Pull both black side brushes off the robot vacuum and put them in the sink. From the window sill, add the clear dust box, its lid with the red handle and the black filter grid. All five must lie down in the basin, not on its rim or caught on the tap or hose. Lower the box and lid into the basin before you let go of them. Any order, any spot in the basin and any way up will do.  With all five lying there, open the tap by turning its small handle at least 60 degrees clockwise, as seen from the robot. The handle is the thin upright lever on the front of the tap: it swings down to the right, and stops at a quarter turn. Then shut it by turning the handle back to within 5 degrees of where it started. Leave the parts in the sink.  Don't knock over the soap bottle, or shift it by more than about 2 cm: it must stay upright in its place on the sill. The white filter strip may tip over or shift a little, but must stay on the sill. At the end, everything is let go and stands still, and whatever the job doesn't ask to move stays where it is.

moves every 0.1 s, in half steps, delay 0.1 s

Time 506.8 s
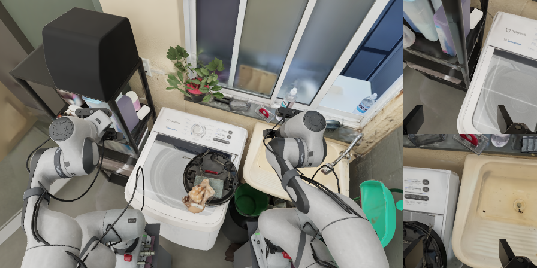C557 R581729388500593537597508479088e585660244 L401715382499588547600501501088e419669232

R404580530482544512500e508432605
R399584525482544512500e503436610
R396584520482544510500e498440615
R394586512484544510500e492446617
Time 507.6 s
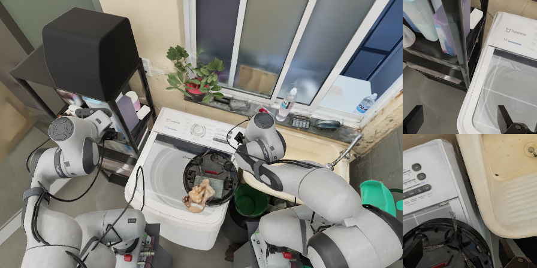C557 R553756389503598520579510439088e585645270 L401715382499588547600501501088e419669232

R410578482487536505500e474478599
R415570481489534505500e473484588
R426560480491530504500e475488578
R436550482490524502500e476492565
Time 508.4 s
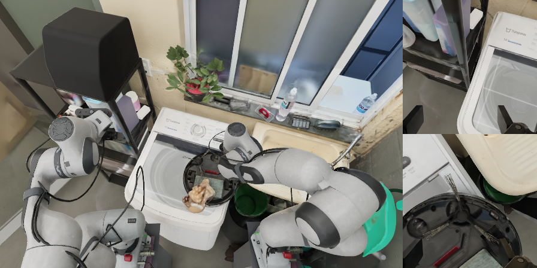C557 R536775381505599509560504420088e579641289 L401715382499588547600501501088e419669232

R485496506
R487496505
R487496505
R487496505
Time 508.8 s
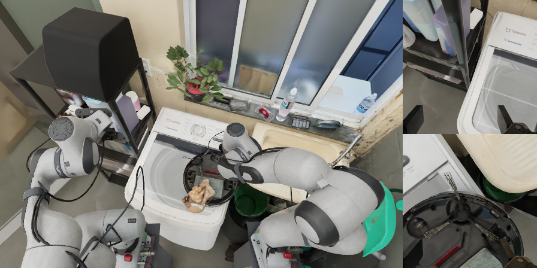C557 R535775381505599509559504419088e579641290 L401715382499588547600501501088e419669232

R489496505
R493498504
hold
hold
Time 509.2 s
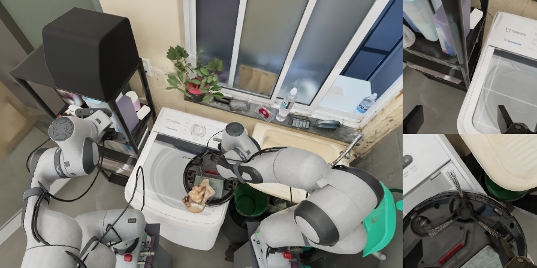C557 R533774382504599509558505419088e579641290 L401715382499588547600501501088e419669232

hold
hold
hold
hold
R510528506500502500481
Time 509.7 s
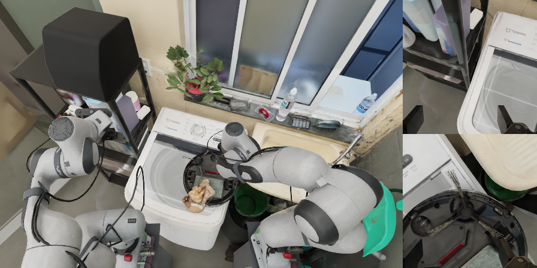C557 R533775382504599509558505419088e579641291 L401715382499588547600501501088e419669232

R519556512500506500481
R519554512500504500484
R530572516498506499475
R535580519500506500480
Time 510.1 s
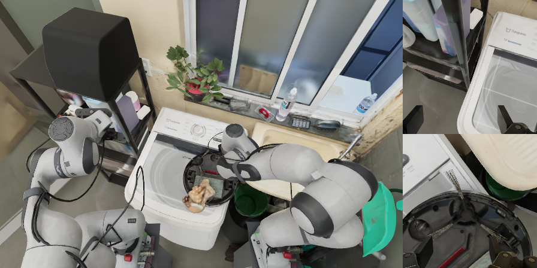C557 R534780383504600509557505418069e577641296 L401715382499588547600501501088e419669232

R530564516500506500480
R528568514500504498480
R526568513500504498490
R521562512502502500493
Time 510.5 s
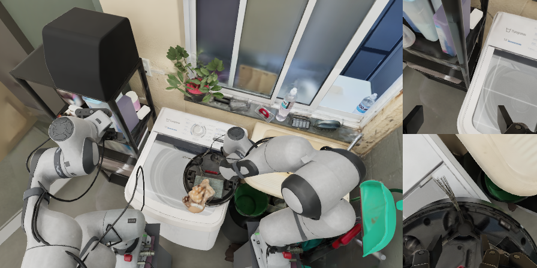C557 R537790385504600508554505416045e574642306 L401715382499588547600501501088e419669232

R517556510
R514544509
R512532507
R511520510
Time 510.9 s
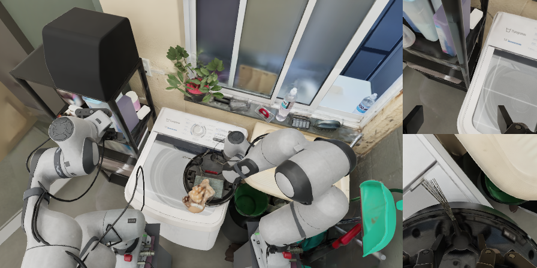C557 R538798385504600508554505416042e573644315 L401715382499588547600501501088e419669232

R511514510
R511508510501500498495
R512506509501500498495
R512504509502500500495
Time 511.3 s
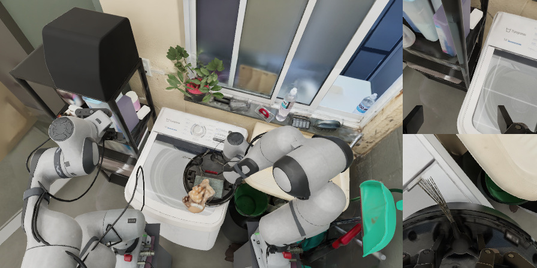C557 R538800386504600508553505416039e572645318 L401715382499588547600501501088e419669232

R512504506
R512502506500498500463
R512502506500498500465
R512502506502498500467
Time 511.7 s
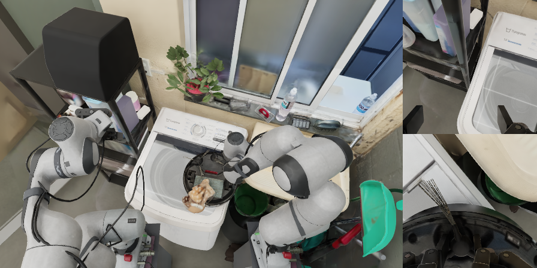C557 R538800386504600508553505415029e572645319 L401715382499588547600501501088e419669232

R505502503502496500475
R505502503500498500475
R507502503500500500475
R507502503
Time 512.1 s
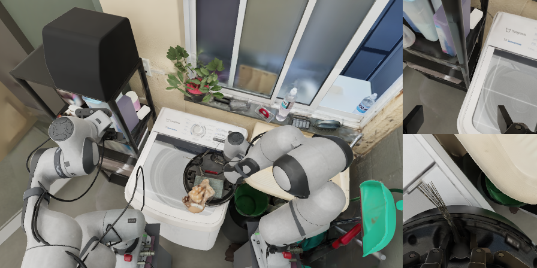C557 R538800386505600509554505416025e572645319 L401715382499588547600501501088e419669232

R507502503
R507502503
R507502503
R507498503
R505496503
R505490503
R504486501
R504478501
R504470501
R504456499
R503442497
R503426495
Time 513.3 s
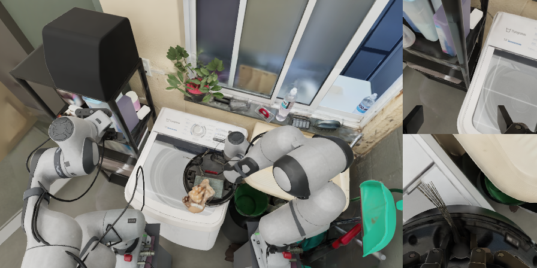C557 R538799386504600508552505415025e573644317 L401715382499588547600501501088e419669232

R503414493
R504428491
R503448485
R504470481
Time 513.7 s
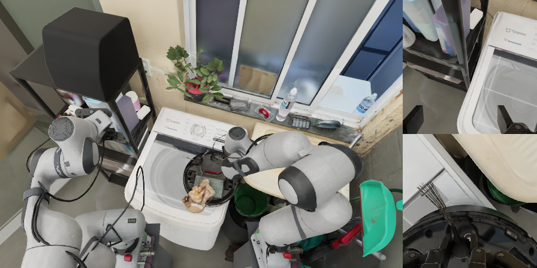C557 R538791388504599510552506415025e574643310 L401715382499588547600501501088e419669232

R503486477
R505492476496496499490
R505492476496496499490
R504490481
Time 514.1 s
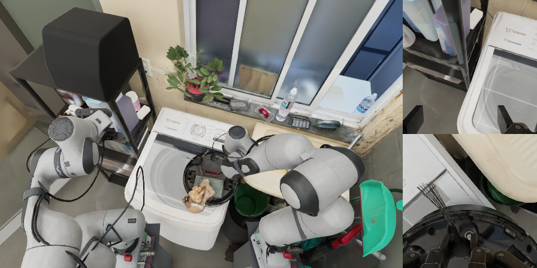C557 R538789388504599510553506415025e575642307 L401715382499588547600501501088e419669232

R503490485
R502492491
R501496496
hold
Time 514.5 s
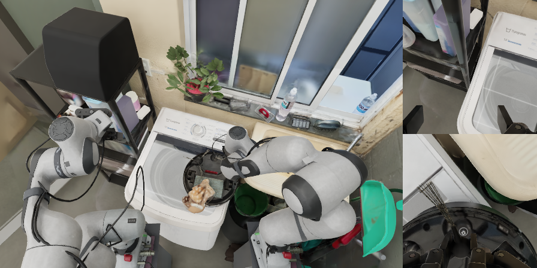C557 R538788385505600509554505416025e575642304 L401715382499588547600501501088e419669232

hold
R499504502
R499504502
R499504502
R499504502
R499504502
R499504502
R499504502
R499504502
R499502504
R499502504
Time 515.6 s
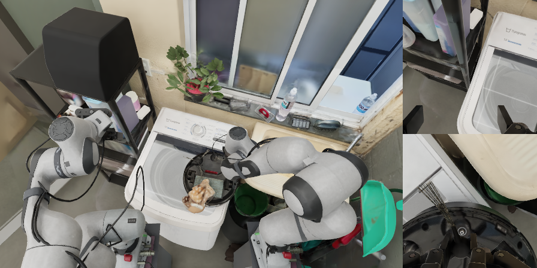C557 R539788385505600509554505416025e575642304 L401715382499588547600501501088e419669232

R499500504
R499500504
R499498506
R499498506
R510500508500502500490
R521502510500506500490
R551504517500512498490
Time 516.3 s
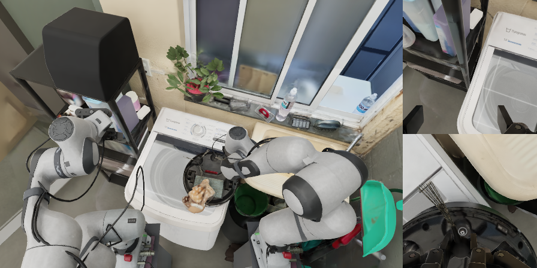C557 R539788385505600509554505416025e575642304 L401715382499588547600501501088e419669232

R577504523501518496490
R594504525501520494490
R602504525500522492490
R604506523500522490490
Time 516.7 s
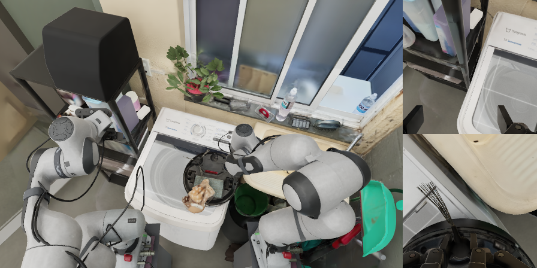C557 R548788389506600508546504412025e576642305 L401715382499588547600501501088e419669232

R603506519500522490490
R603506519500524490490
R601504520500524490490
R602504522499524488490
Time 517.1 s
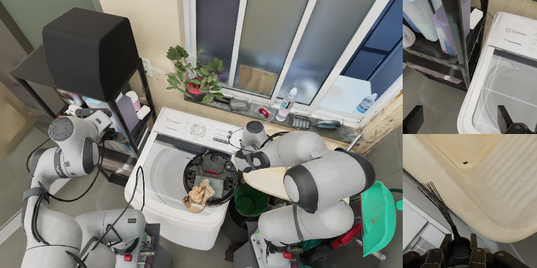C557 R563789393510599507537503407025e578642307 L401715382499588547600501501088e419669232

R600504524497524488490
R600504524497524488490
R600504526498524490490
R600504526498526490490
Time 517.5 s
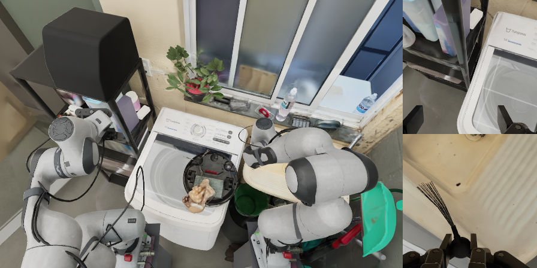C557 R577789396514599506526502403025e580642310 L401715382499588547600501501088e419669232

R602506525497526488490
R600506524497524488490
R600508524499524488490
R600508524499524488490
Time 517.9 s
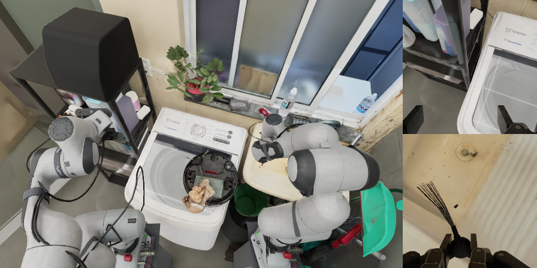C557 R592790400517598503514501401025e583643314 L401715382499588547600501501088e419669232

R600510524497526488490
R602514522497526488490
R602518522497526488490
R600522522497526488490
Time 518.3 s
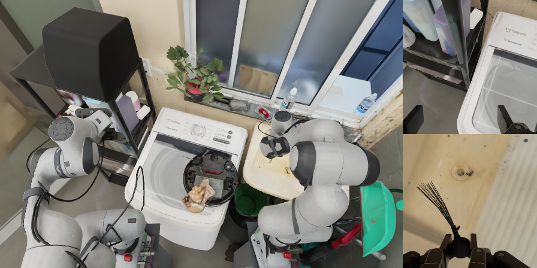C557 R606791404521598501502501400025e586645320 L401715382499588547600501501088e419669232

R599528518497526488490
R599534518497524486490
R596538517497524486490
R594544515497520486490
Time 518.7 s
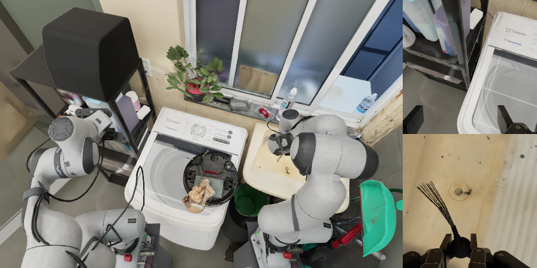C557 R620795406524597497489500401025e589648327 L401715382499588547600501501088e419669232

R591550514496516484490
R589554512496512484490
R585560511498510484490
R581566512499510486490
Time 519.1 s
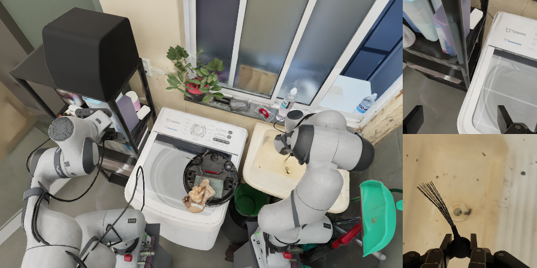C557 R633802407530595492481498402025e593652336 L401715382499588547600501501088e419669232

R577570513501510485490
R573576512501510485490
R570578510501508485490
R568580509501508485490
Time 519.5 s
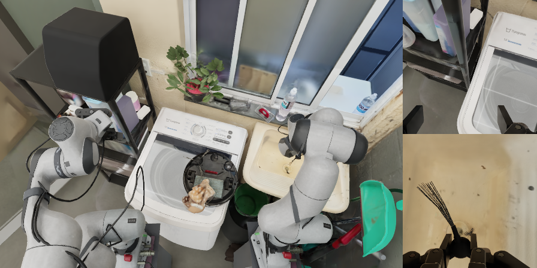C557 R644812406534593489475497403025e596659345 L401715382499588547600501501088e419669232

R566580509501508485490
R566580509501508485490
R564578512501506485490
R562580512501504485490
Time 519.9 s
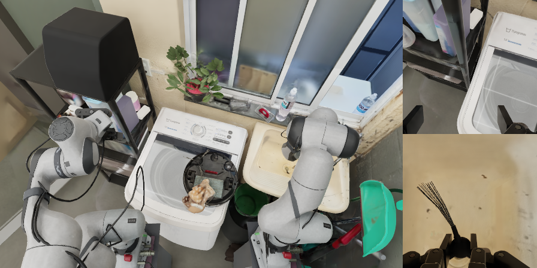C557 R654823405538591485470497405025e598669355 L401715382499588547600501501088e419669232

R560582513503504487490
R560582511503502487490
R558586509504500491490
R556588510503498493490
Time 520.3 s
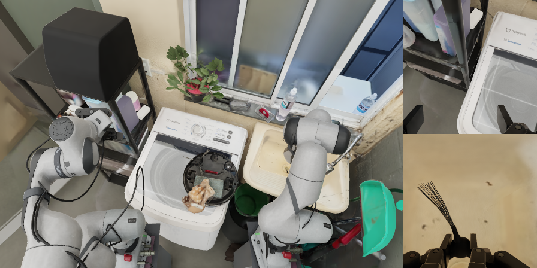C557 R663835405542589483467498406025e601680363 L401715382499588547600501501088e419669232

R550584511503498495490
R538564512
R533554511
R531546511
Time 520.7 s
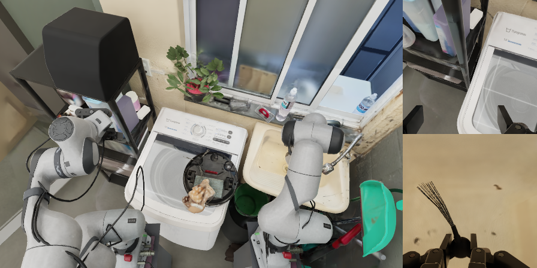C557 R669846405543589483468497405025e603691368 L401715382499588547600501501088e419669232

R527540510
R525536509
R520530508
R516526507
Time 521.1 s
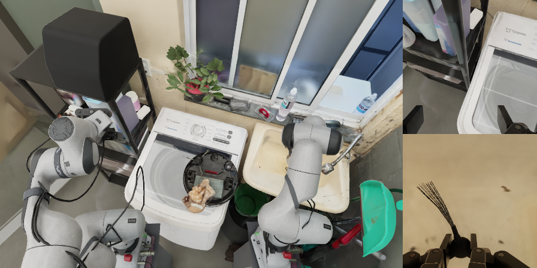C557 R672852405544588483468497405025e605697370 L401715382499588547600501501088e419669232

R514522507
R514520507
R514518507
R513518505
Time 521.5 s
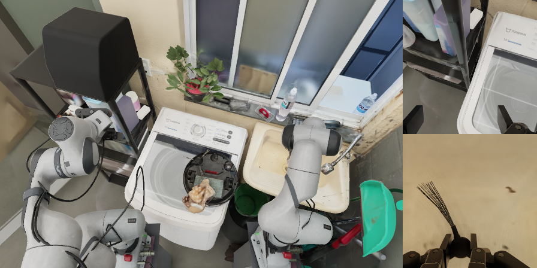C557 R674855405544588483468497405025e607700370 L401715382499588547600501501088e419669232

R510514506
R505508505
R503504505
R501502506
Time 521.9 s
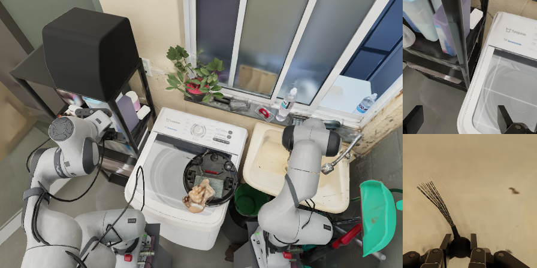C557 R675857405544588483468498405025e607702371 L401715382499588547600501501088e419669232

R501500506
R501500506
hold
hold
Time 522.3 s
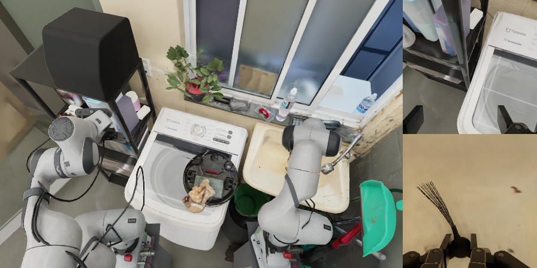C557 R675857405544588484468499405025e607702371 L401715382499588547600501501088e419669232

hold
hold
hold
hold
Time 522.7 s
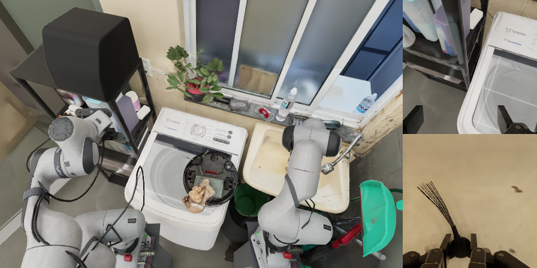C557 R675857406544589485467500405025e608702371 L401715382499588547600501501088e419669232

hold
R500500500500500500517
R500500500500500500517
R500500500500500500517
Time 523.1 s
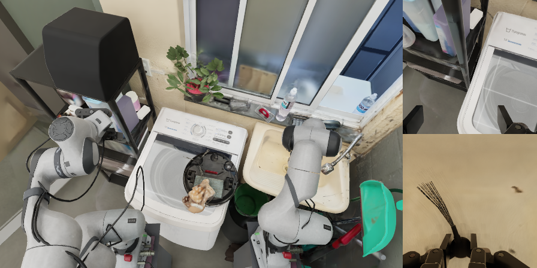C557 R675857406544589485468500405029e608702371 L401715382499588547600501501088e419669232

R500500500500500500509
hold
hold
hold
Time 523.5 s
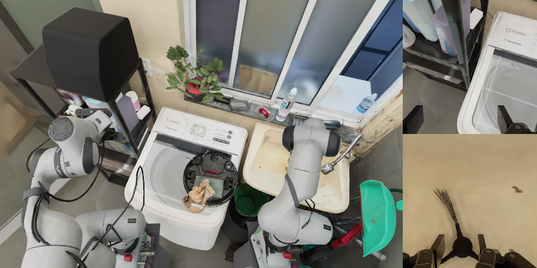C557 R675857406544589485468500405042e607702371 L401715382499588547600501501088e419669232

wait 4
R490480500
R478460501
R455416502
R433376501
R410344494
R424370483
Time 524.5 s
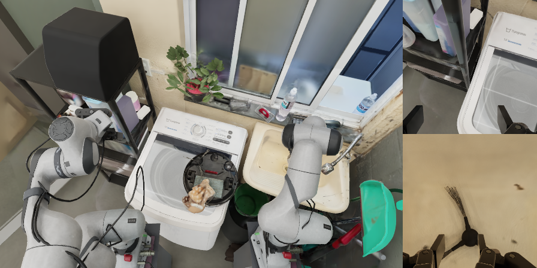C557 R672850409544589487469502405042e605696369 L401715382499588547600501501088e419669232

R419366471494502501500
R416372466493498506500
R409366464494494512500
R400358466495490513500
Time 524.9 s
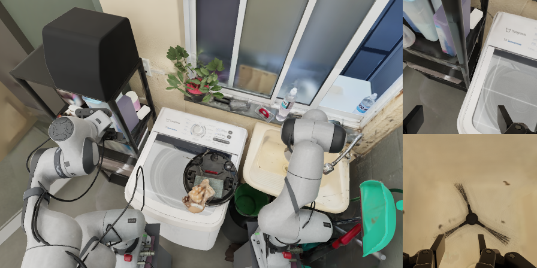C557 R663833412544589489469503405042e599680363 L401715382499588547600501501088e419669232

R420390463495490513500
R415390462493490514500
R409390462493488516500
R396380467494488518500
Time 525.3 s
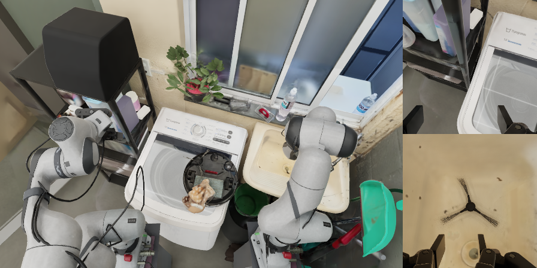C557 R652815412540591493474504403042e596664351 L401715382499588547600501501088e419669232

R383376466494486520500
R374374462495486522500
R364386456495484522500
R359398451495482522500
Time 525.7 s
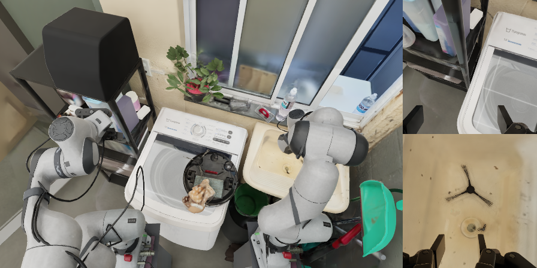C557 R639801413534594496479503402042e593655339 L401715382499588547600501501088e419669232

R367420447494478518500
R375438447493476514500
R383452447492476510500
R385464449490476511500
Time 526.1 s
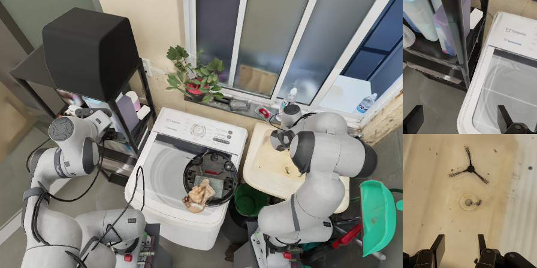C557 R622790412529596500489504401042e589647326 L401715382499588547600501501088e419669232

R386470451490476509500
R386474452490476509500
R386480452492476508500
R388482450492476508500
